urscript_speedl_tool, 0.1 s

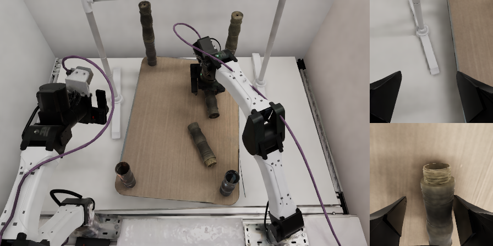R 88 837 619, -3 90 44, 100 0 6, 67. L -272 704 461, 17 51 84, 98 0 -19, 80. Camera 961, 1 87 50, 100 -1 0

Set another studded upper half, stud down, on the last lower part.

speedl(in_tool([0.000, 0.000, 0.000, 0.02, 0.00, 0.00]), a=5) # right
rq_move(65) # right
speedl(in_tool([0.000, 0.000, 0.000, 0.00, 0.00, 0.00]), a=5) # left
rq_move(25) # left
